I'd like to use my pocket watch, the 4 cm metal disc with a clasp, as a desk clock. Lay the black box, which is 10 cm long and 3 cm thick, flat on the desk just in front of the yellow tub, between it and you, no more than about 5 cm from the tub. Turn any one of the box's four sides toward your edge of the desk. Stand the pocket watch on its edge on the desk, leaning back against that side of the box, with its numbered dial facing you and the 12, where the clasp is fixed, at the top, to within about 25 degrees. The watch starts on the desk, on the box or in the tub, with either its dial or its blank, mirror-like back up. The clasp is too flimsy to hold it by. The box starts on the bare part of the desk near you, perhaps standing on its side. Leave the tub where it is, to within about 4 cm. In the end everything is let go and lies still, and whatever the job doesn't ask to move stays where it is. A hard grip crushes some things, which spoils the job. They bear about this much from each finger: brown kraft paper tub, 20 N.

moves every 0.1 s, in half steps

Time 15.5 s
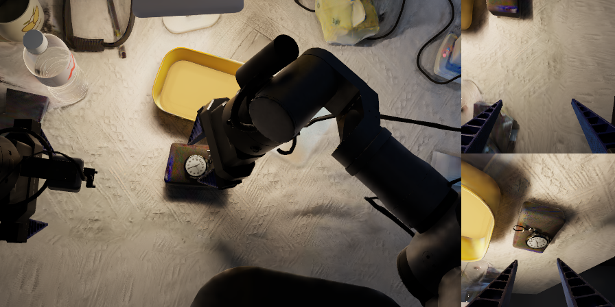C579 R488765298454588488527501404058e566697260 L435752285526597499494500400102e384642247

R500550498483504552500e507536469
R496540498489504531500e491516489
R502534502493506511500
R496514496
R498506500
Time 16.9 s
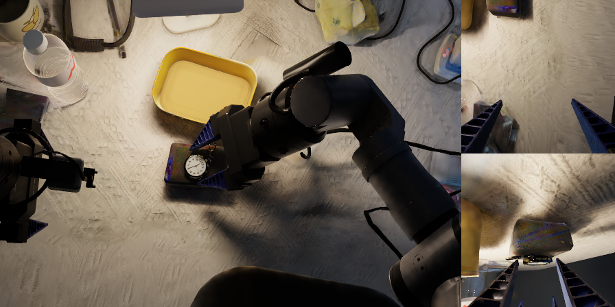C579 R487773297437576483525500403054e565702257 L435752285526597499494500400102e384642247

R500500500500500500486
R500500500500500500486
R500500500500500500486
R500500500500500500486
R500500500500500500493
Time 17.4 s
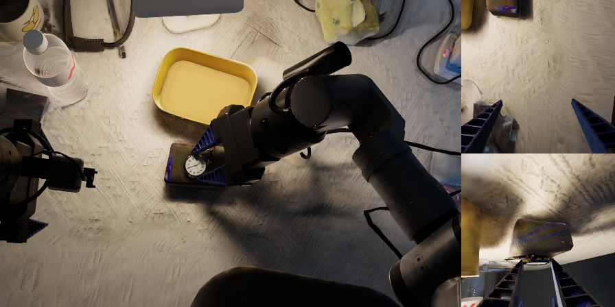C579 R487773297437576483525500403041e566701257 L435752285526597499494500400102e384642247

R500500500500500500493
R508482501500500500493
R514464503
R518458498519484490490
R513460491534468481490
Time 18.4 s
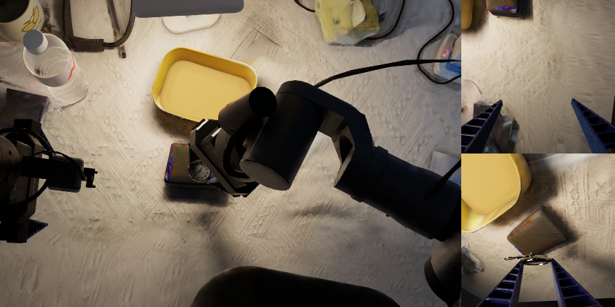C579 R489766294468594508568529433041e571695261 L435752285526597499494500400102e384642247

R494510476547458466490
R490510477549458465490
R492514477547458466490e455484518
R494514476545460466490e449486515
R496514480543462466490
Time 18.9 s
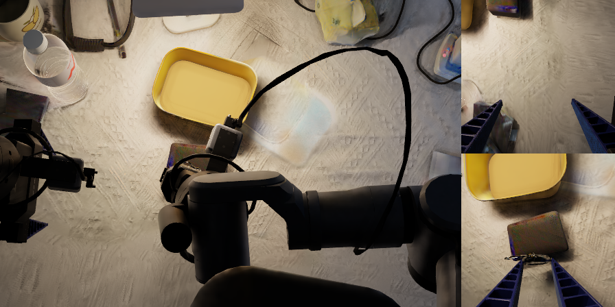C579 R488769291488590542594524475041e562692265 L435752285526597499494500400102e384642247

R496512482532472475490
R499508488522480482490
R504504496511490489490
R500502496
hold
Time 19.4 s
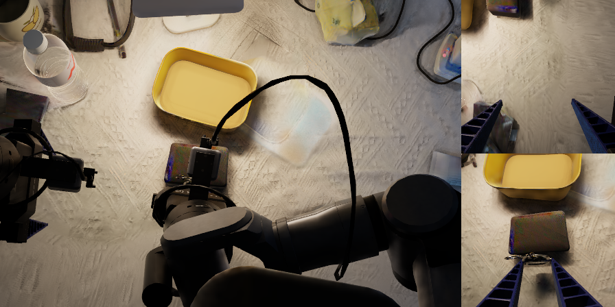C579 R487770289492585552598516489041e555692265 L435752285526597499494500400102e384642247

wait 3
R502514498500502500506
R502526496
R502528496
R500522498
R500516500
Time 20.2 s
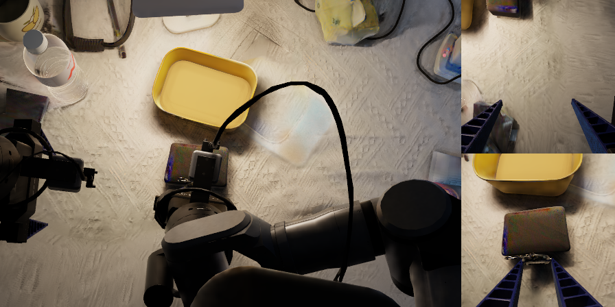C579 R487775288493585552598515488041e554694263 L435752285526597499494500400102e384642247

R500512500
R500510502
R498510502
R498506500
hold
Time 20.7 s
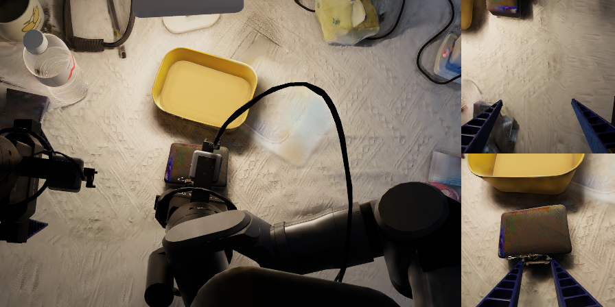C579 R487777289493585552598515488041e554695263 L435752285526597499494500400102e384642247

hold
hold
R500500498500500500529
R500500498500500500529
R500500500500500500519
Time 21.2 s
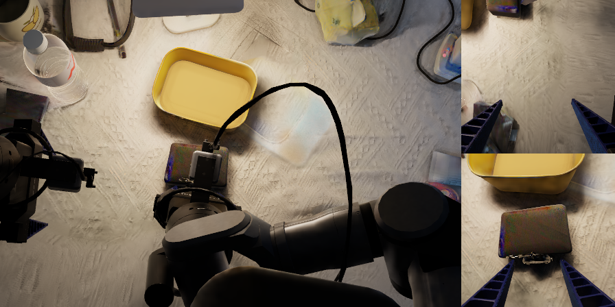C579 R487777289493585552598516488067e554695263 L435752285526597499494500400102e384642247

hold
hold
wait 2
R499482492496498498500
R499464486492498497500
R499432494486496495500
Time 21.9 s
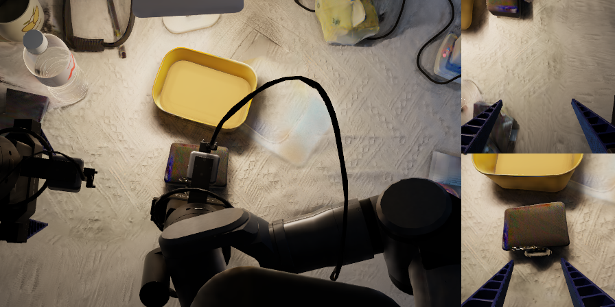C579 R487774287494587549598514489069e554693264 L435752285526597499494500400102e384642247

R502412498481494492500
R539424504494498497534
R578452501504502504534
R610476492508504503521
R609484486511502505500
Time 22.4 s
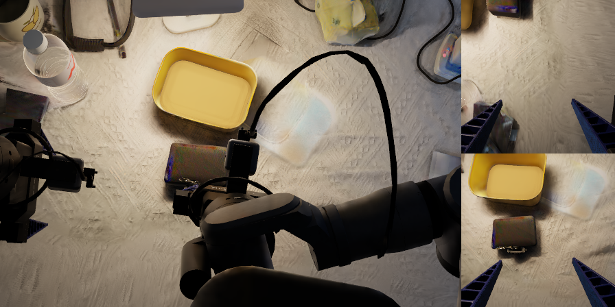C579 R501759286495589546599512489102e568685268 L435752285526597499494500400102e384642247

R607488484509500505500
R601488485508500503500
R575490489506502503500
R553496489504502504500
R526498494
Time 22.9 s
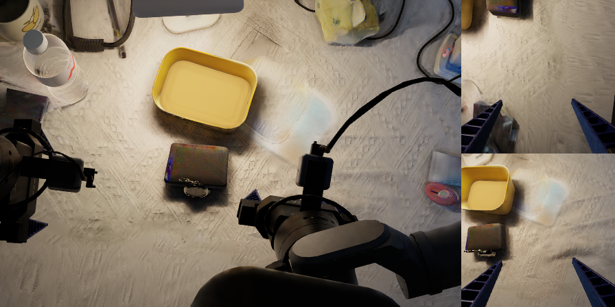C579 R524756284493585553598516488102e591681260 L435752285526597499494500400102e384642247

R510500495
hold
hold
hold
hold
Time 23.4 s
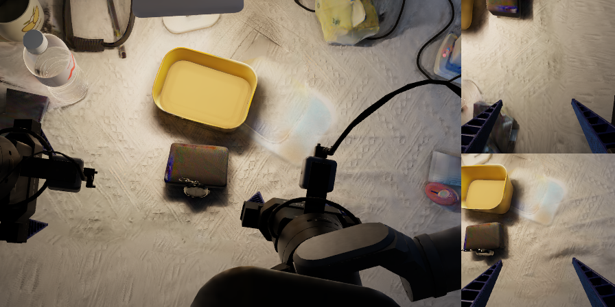C579 R524757283493585553598516488102e592681260 L435752285526597499494500400102e384642247

hold
hold
hold
hold
hold
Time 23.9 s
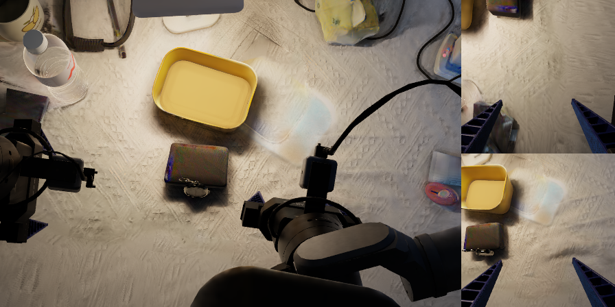C579 R524756283493585553598516488102e592681260 L435752285526597499494500400102e384642247

hold
hold
hold
hold
hold
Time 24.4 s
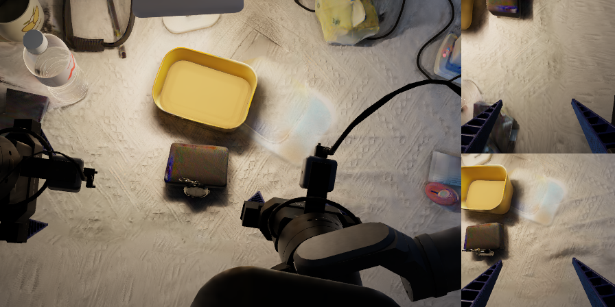C579 R524756283493585553598516488102e592681260 L435752285526597499494500400102e384642247

done
